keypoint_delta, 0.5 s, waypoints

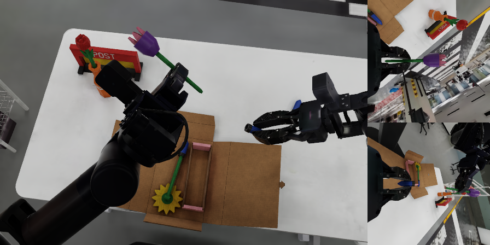R 189 737 275, -81 59 7, 22 20 95, 18. L -15 629 377, 20 53 82, 64 -71 30, 10. Camera 926, 0 93 37, 100 0 0

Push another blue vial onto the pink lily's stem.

R451482517488475535482471498 L500500500494508496507494502
